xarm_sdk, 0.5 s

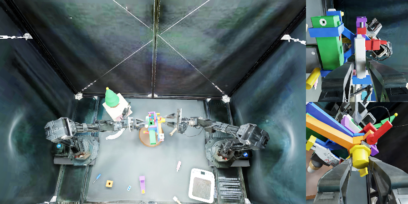R 157 -69 228, 8 98 -16, 74 5 67, 25. L 134 41 226, 19 -98 -4, 6 -3 100, 15. Camera -217 19 1256, 44 -1 -90, 1 -100 2
right.set_servo_cartesian([157.1, -69.0, 227.8, 103.4, -46.1, 165.5])
right.set_gripper_position(343)
left.set_servo_cartesian([133.6, 41.4, 225.8, 92.3, 3.2, 11.0])
left.set_gripper_position(204)

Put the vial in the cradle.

right.set_servo_cartesian([156.9, -69.1, 228.0, 103.5, -46.0, 165.4])
right.set_gripper_position(0)
left.set_servo_cartesian([132.1, 36.6, 227.2, 92.1, 2.7, 10.5])
left.set_gripper_position(0)
